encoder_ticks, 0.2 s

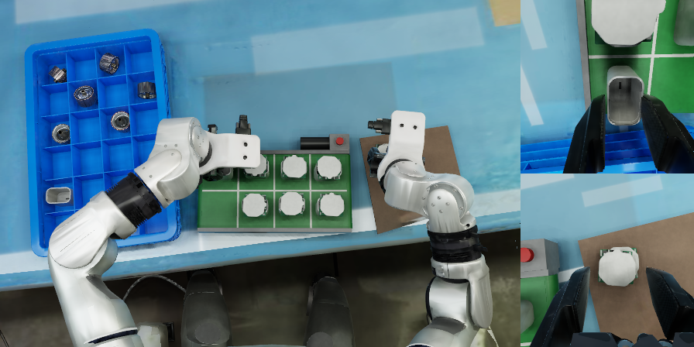R joints -45 -41 12 12 97 70 -60, 354 -194 49, 48 -4 -87, -8 -100 0, 48. L joints -83 44 -75 12 -20 46 -67, 323 88 71, 0 -16 -99, -100 -2 0, 27. Camera 159 -10 859, 19 4 -98, 2 -100 -3
1539,1584,2179,2185,3154,2845,1369,48,1105,2552,1195,2190,1825,2576,1288,27

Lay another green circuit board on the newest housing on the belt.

1544,1586,2190,2192,3122,2834,1407,49,1105,2555,1195,2186,1824,2576,1289,40
